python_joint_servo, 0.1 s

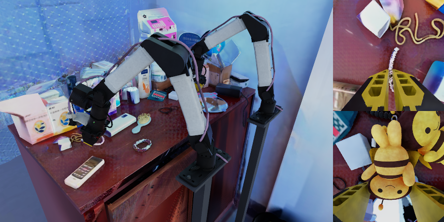R joints 20 107 71 -45 4 24, 349 -124 38, 18 -1 -98, -7 -100 0, 71. L joints 29 110 68 -26 0 1, 368 448 24, 33 18 -93, 48 -88 0, 6. Camera -322 770 564, 60 -63 -50, -73 -69 0
right.servo_j([0.356, 1.862, 1.246, -0.794, 0.077, 0.419])
right.gripper.move(0.071)
left.servo_j([0.514, 1.914, 1.190, -0.460, 0.007, 0.009])
left.gripper.move(0.006)

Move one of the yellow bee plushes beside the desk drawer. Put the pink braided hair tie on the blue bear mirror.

right.servo_j([0.355, 1.844, 1.393, -0.941, 0.085, 0.417])
right.gripper.move(0.060)
left.servo_j([0.511, 1.878, 1.364, -0.650, 0.010, 0.021])
left.gripper.move(0.000)
